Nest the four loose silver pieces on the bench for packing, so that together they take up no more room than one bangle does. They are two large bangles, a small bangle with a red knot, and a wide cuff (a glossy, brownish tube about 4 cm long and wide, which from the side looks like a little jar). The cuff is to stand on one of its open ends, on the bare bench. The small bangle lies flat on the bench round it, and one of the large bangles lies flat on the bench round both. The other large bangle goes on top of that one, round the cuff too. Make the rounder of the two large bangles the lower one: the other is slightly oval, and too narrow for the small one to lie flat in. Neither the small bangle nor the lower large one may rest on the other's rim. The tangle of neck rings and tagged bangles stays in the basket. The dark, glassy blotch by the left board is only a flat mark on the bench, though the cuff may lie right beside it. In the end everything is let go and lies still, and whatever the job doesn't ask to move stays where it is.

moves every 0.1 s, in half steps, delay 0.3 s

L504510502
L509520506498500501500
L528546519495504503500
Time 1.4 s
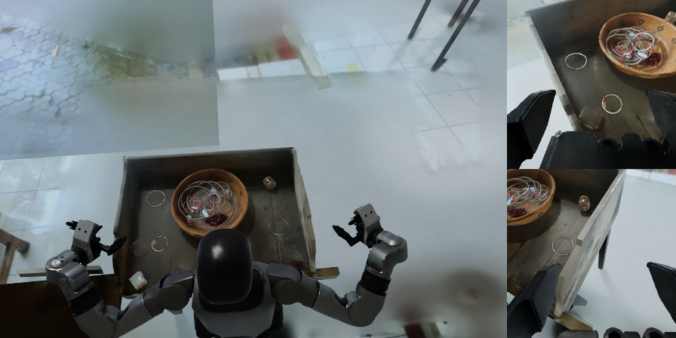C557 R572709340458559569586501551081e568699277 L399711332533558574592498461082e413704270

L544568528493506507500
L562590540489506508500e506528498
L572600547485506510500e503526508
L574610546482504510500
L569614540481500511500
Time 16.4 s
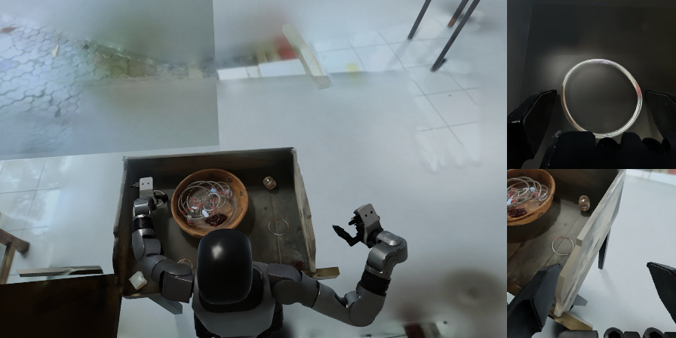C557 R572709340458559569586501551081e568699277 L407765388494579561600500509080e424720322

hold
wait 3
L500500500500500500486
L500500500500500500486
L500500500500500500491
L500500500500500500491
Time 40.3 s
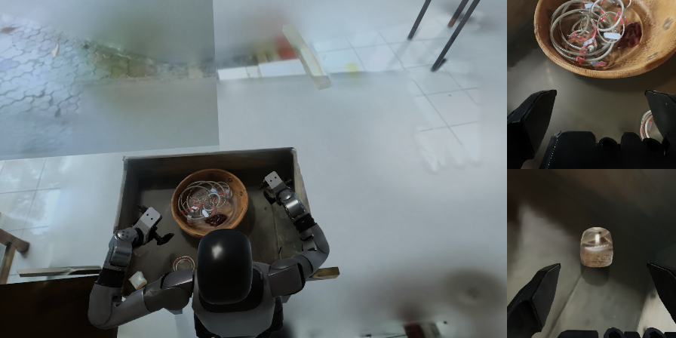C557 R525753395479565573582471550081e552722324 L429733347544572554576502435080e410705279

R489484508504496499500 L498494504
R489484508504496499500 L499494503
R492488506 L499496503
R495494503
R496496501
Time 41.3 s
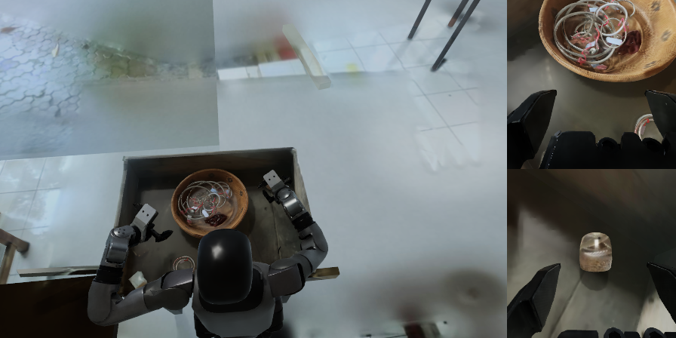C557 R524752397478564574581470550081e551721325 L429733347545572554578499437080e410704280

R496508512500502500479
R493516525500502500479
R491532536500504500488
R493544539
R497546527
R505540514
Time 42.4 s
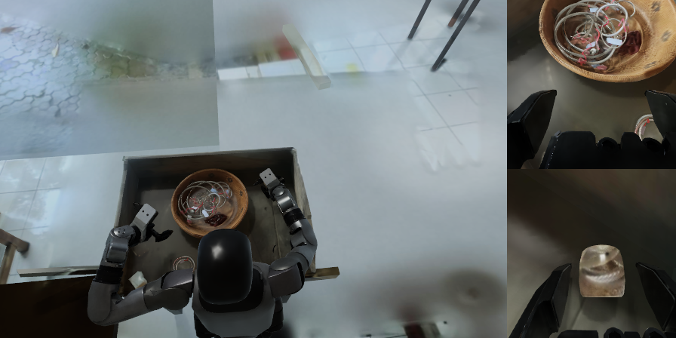C557 R521760404479563575582469548060e544723329 L428732347545571554578499437080e410704280

R502506496
R502508496499502498474
R502508496499502498474
R501504497499502498486
R501504497499500498492
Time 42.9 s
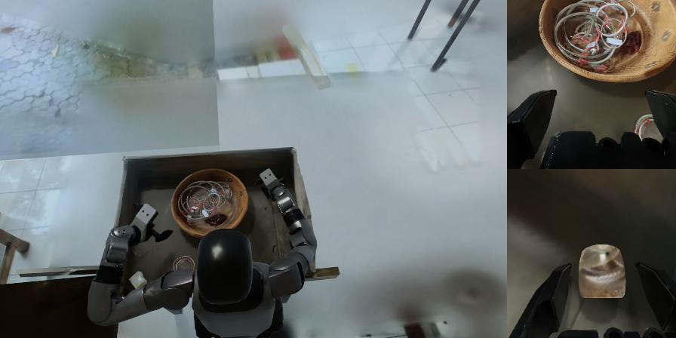C557 R521761404479563575582469548049e543723329 L428732347545571554578499437080e410704280

R501504497497500499492
R501504497498500501492
hold
hold
hold
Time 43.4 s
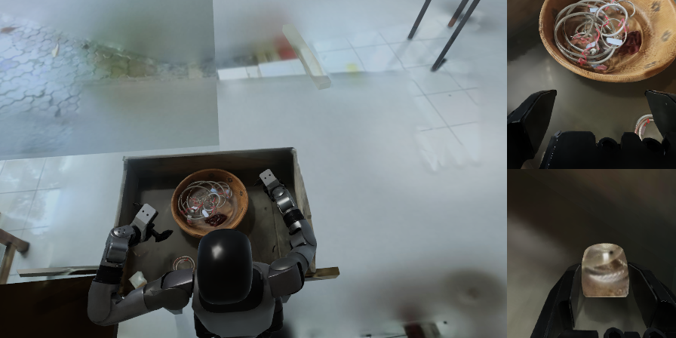C557 R521761404480563575582469548042e544723329 L428732347545571554578499437080e410704280

hold
R502498499
R502492499
R498486494502496496490
R494482492504492495490
R479466483513480491490
R466448475520468486490
R447430459527456483490
R436420447531448481490
R424416436535442480490
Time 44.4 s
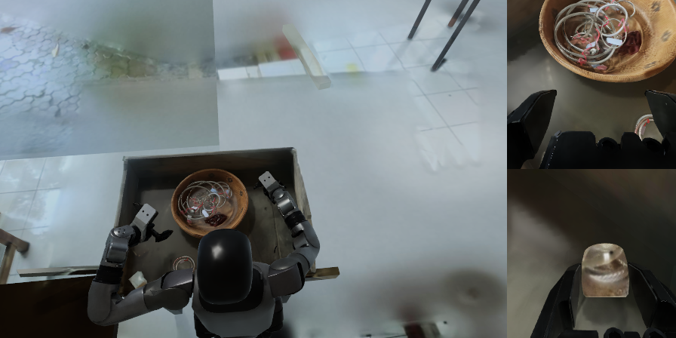C557 R520759399476563574575463555042e548723326 L428732347545571554578499437080e410704280

R419416429538440481490
R416420425542438483490
R416422422543438485490
R415428420547436487490
R418434421547436487490
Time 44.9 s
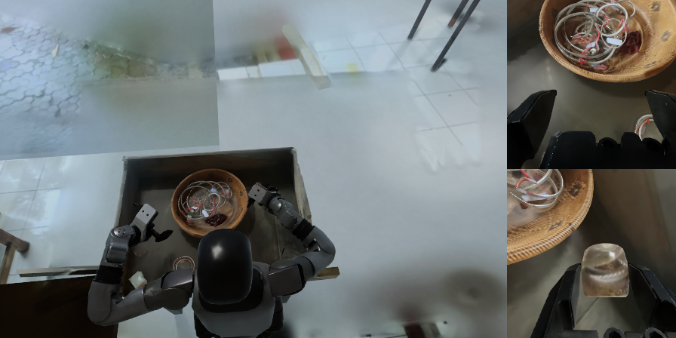C557 R506744385455551573541440568042e557719320 L428732347545571554578499437080e410704280

R421446421550436487490
R424454422551438489490
R426464425554438490490
R428470428555440488490
R432480430557442487490
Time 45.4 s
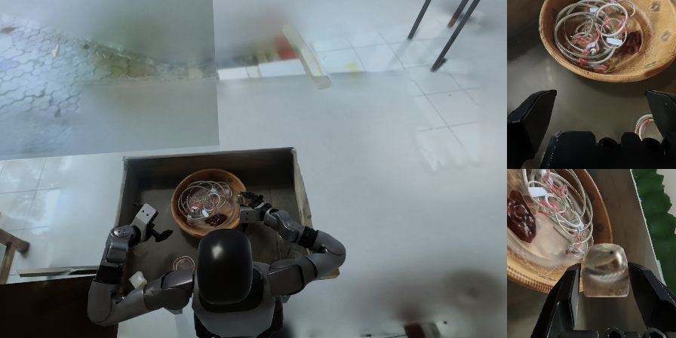C557 R490733368428536559504417555042e561714318 L428732347545571554578499437080e410704280

R436488432557442487490
R440498435556444486490
R444506437557444484490
R446514440557446484490
R448520443559446483490
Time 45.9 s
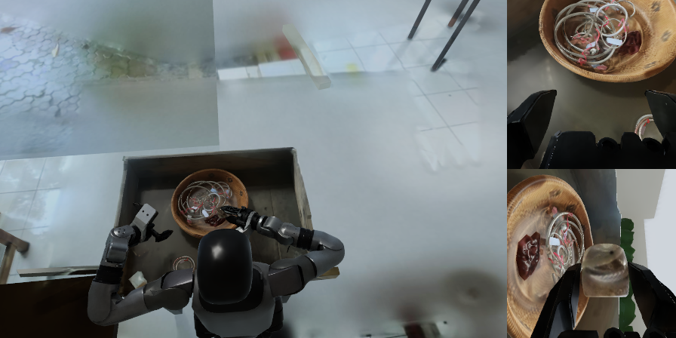C557 R475730352409525532477403509042e558714321 L428732347545571554578499437080e410704280

R452526445558448482490
R455530449558448482490
R456536450558450482490
R458540454558450479490
R462542456558452479490
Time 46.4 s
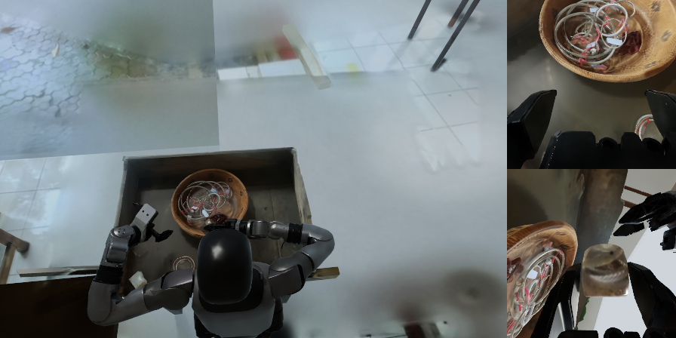C557 R464734341404528507472412462042e552715328 L428732347545571554578499437080e410704280

R464544459560452478490
R465546464559454476490
R464548466561454475490
R468548468559456473490
R471548472559456473490
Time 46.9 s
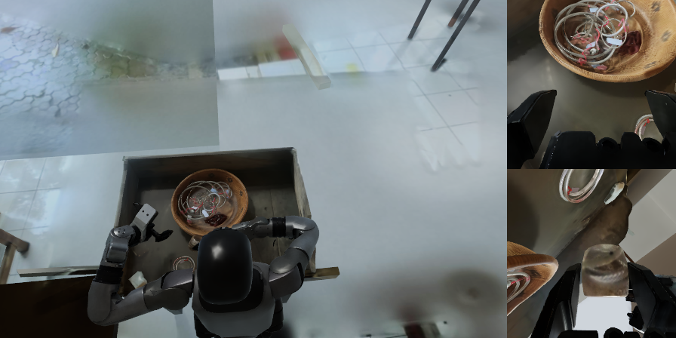C557 R454742330411543487484442420042e539714336 L428732347545571554578499437080e410704280

R473544475555460474490
R476540483552462473490
R482528488543470478490
R487522495536476482490
R490512500525486487490
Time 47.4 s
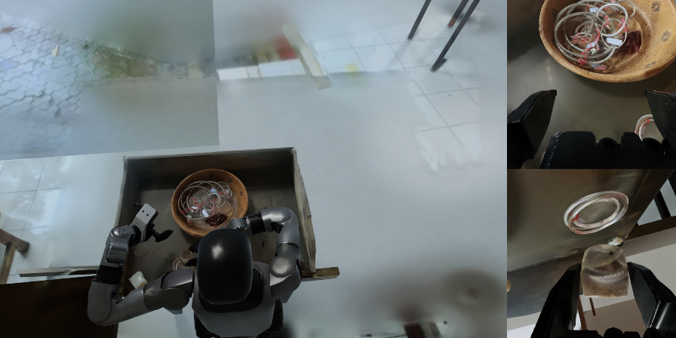C557 R446752321429568482511485402042e522709341 L428732347545571554578499437080e410704280

R492506503519492492490
R496502508509496496490
R497498507
R496496508
R496496505
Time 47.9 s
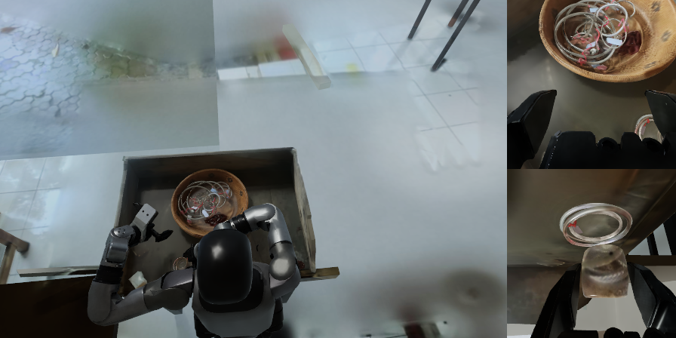C557 R445754319436575485520498402042e514706342 L428732347545571554578499437080e410704280

R495496506
R495496503
R497496502
R498496501
R497496499
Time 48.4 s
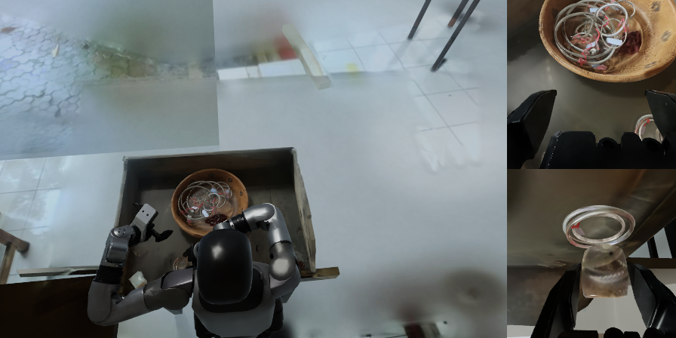C557 R445755320436576486520499402042e513705342 L429732347545571554578499437080e410704280

hold
hold
hold
hold
R497506499
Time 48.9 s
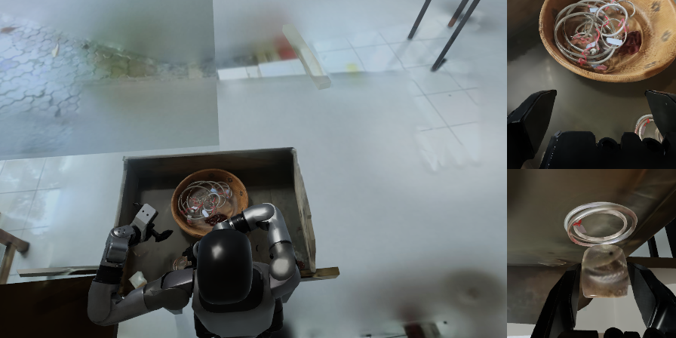C557 R444754320436576486521499402042e513705341 L429732347545571554578499437080e410704280

R496510501
R494520502
R496530501
R498530501
R500526500
R501520502
R502516499e496492501
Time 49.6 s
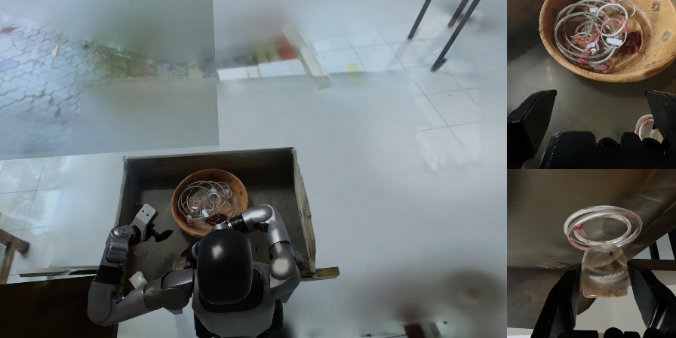C557 R443757320436575486521499402042e512707341 L429732347545571554578499437080e410704280

R503510498e494490502
R503508498
R504506495
R503506498
R503504498
